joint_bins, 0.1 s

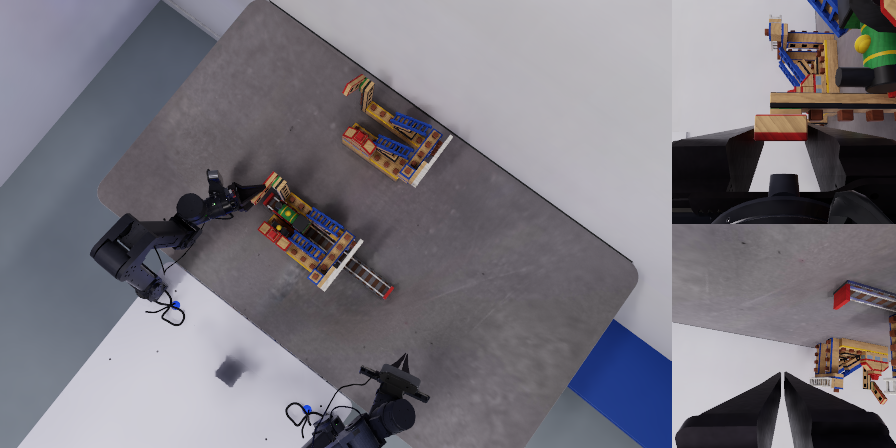R joints -21 43 35 -29 -23 -26, 272 -330 183, 81 13 -57, -24 96 -12, 2. L joints -3 99 21 77 30 -90, 389 209 147, 85 -52 -3, -4 0 -100, 31. Camera 296 -116 1526, 10 9 -99, 61 -79 -1

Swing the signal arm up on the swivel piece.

128 128 128 128 128 128 3 128 116 133 100 128 128 0
